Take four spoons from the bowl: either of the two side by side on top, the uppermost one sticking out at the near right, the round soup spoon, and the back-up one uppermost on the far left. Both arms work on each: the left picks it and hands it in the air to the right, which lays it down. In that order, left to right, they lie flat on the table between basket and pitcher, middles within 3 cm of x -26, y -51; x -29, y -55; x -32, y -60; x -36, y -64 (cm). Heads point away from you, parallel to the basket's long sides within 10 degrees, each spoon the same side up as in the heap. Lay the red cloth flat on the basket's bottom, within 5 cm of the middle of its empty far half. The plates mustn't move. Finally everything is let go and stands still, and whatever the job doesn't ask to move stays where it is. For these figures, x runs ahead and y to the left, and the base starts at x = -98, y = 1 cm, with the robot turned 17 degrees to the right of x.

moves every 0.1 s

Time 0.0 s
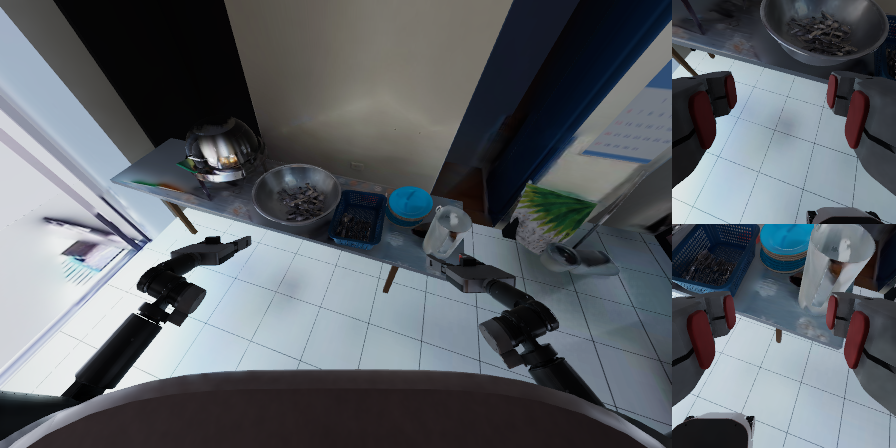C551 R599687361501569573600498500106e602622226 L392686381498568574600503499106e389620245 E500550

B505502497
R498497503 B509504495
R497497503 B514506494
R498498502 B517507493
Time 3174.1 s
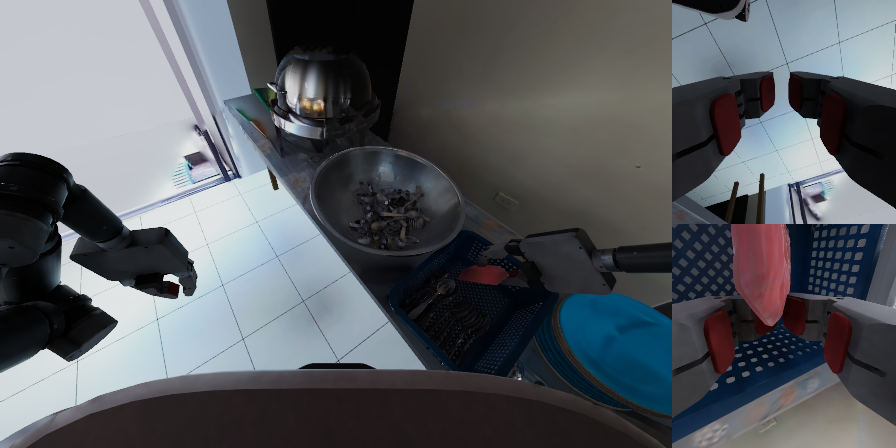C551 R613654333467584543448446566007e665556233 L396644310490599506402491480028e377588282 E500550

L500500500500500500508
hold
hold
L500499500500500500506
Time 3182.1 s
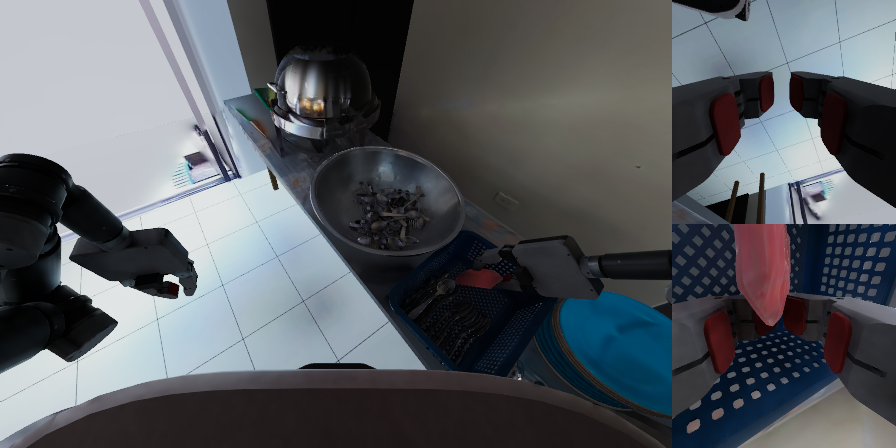C551 R613661334468584543448446567007e664556235 L396644310490599507402491480029e377588282 E500550

L500499500500500500507
hold
hold
L500500500500500500507
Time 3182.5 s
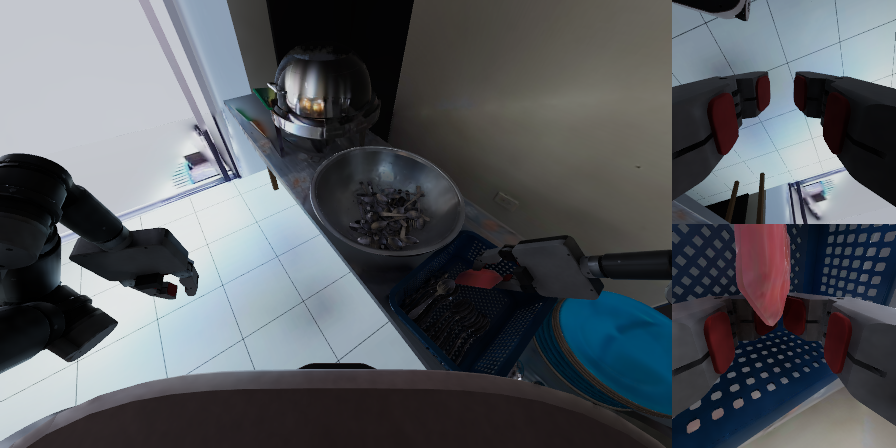C551 R613661334468584543448446567007e664556235 L396644310490599507402491480033e377588282 E500550

hold
hold
L500499500500500500506
L500499500500500500506
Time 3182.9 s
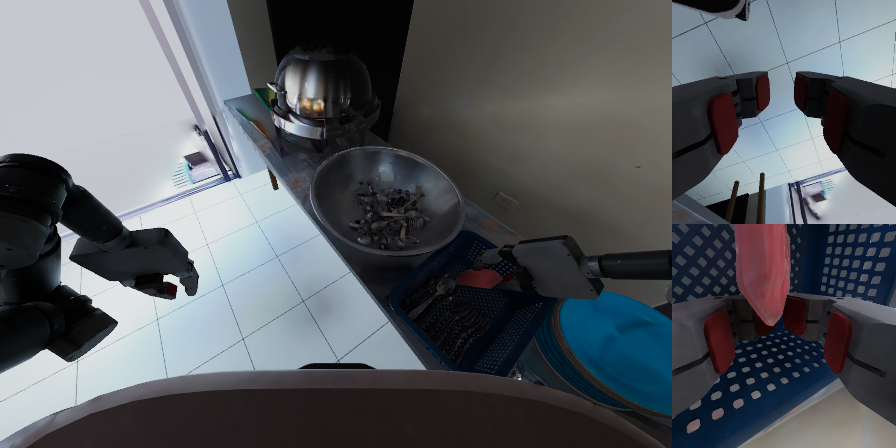C551 R613661334468584543448446567007e664556235 L396644310490599507402491480031e377588282 E500550

hold
hold
L500500500500500500508
hold
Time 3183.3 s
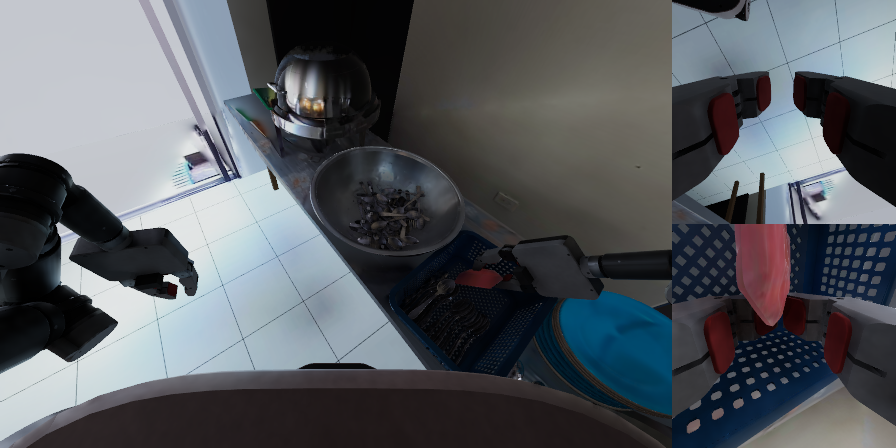C551 R613661334468584543448446567007e664556235 L396644310490599507402491480027e377588282 E500550

hold
L500499500500500500507
hold
hold
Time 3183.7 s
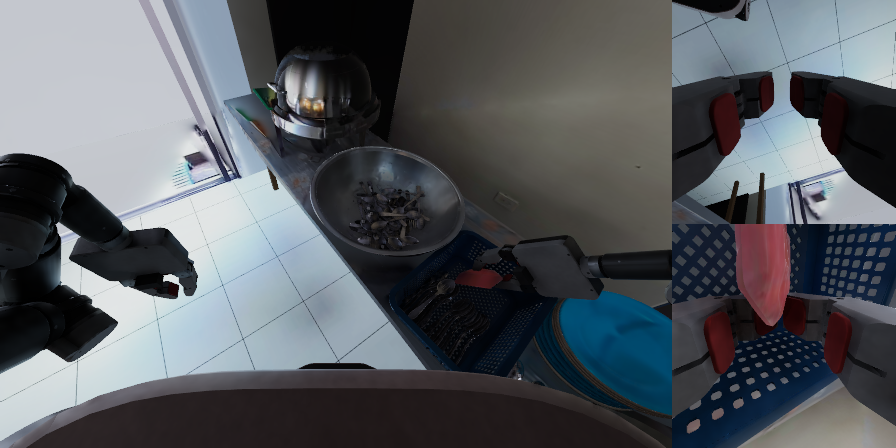C551 R613661334468584543448446567007e664556235 L396644310490599507402491480024e377588282 E500550

L500500500500500500506
L500499500500500500505
hold
L500500500500500500506
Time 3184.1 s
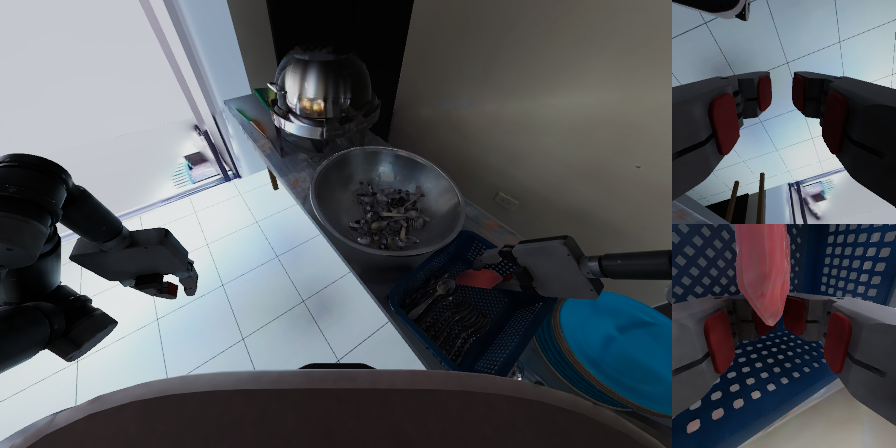C551 R613661334468584543448446567007e664556235 L396644310490599507402491480031e377588282 E500550

L500500500500500500505
hold
hold
L500500500500500500508
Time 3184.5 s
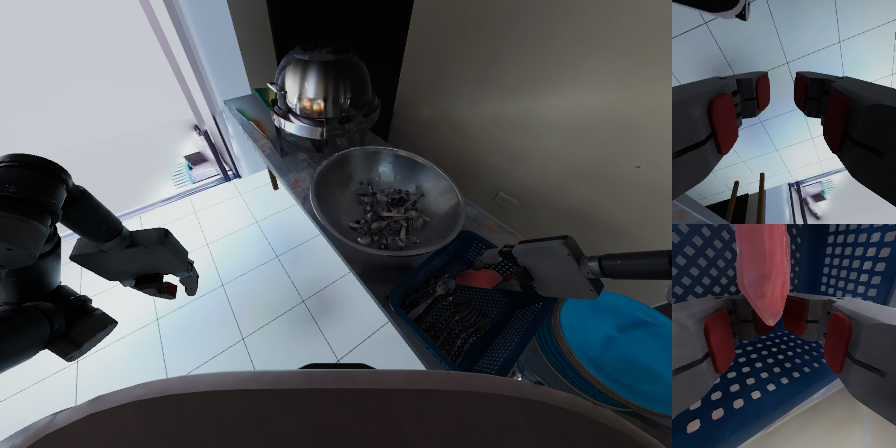C551 R613661334468584543448446567007e664556235 L396644310490599507402491480032e377588282 E500550

hold
hold
L500499500500500500508
hold
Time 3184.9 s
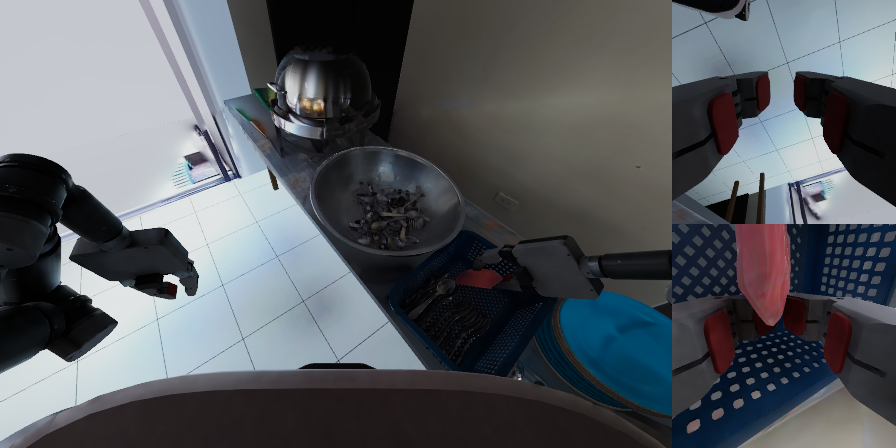C551 R613661334468584543448446567007e664556235 L396644310490599507402491480028e377588282 E500550

hold
L500500500500500500506
hold
hold
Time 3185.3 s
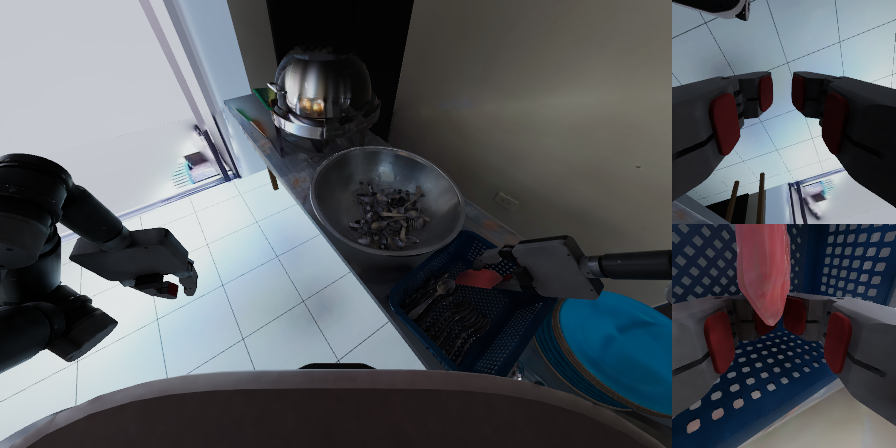C551 R613661334468584543448446567007e664556235 L396644310490599507402491480027e377588282 E500550

hold
L500499500500500500508
hold
hold
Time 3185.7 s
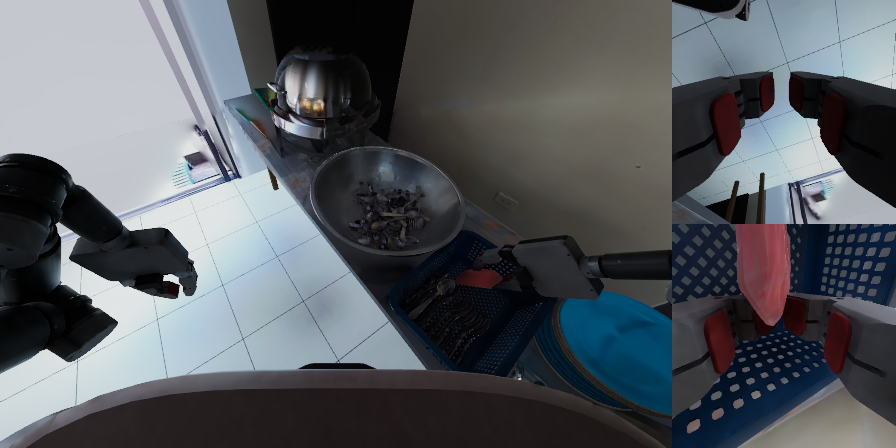C551 R613661334468584543448446567007e664556235 L396644310490599507402491480028e377588282 E500550

L500500500500500500508
hold
hold
R500500499 L500499500500500500506
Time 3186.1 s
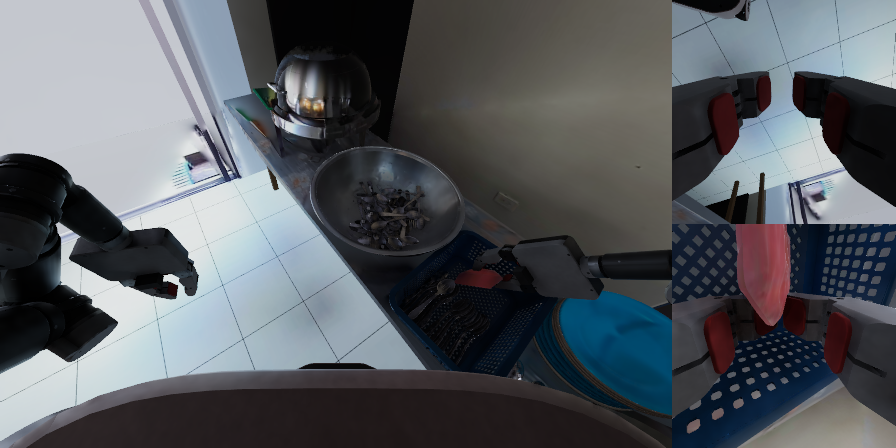C551 R613661334468584543448446567007e664556235 L396644310490599507402491480032e377588282 E500550

R501501499
R501501498
R500501498
R500501499 L500499500500500500507
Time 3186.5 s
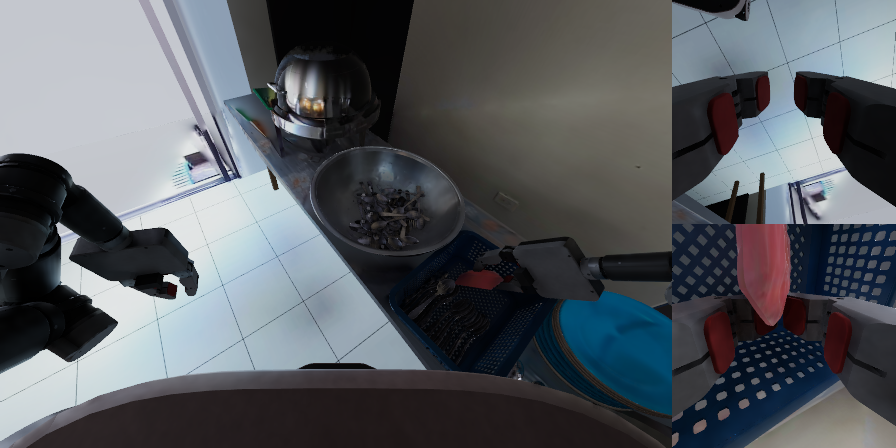C551 R613662333468584543448446567007e665557234 L396644310490599507402491480032e377588282 E500550

R501501498
R501501498
R501501499 L500500500500500500509
hold
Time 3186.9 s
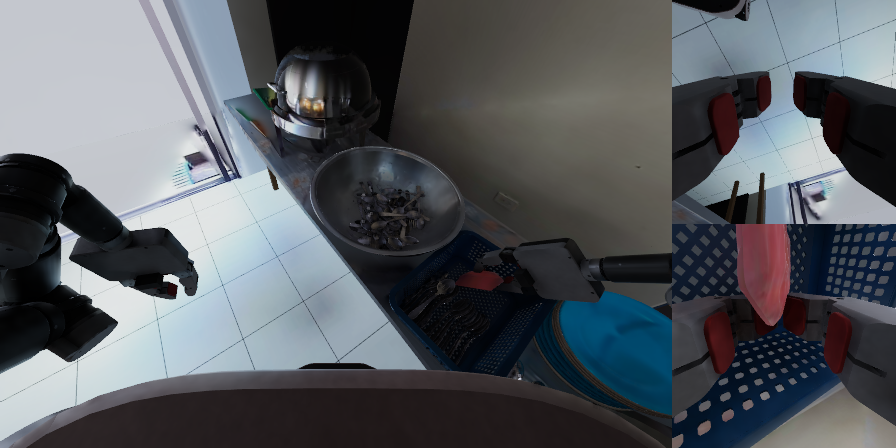C551 R614662333468584543448446567007e665557234 L396644310490599507402491480027e377588282 E500550

R500501499500499500516
R500502498500499500516 L500499500500500500508
R501501499
R501501499
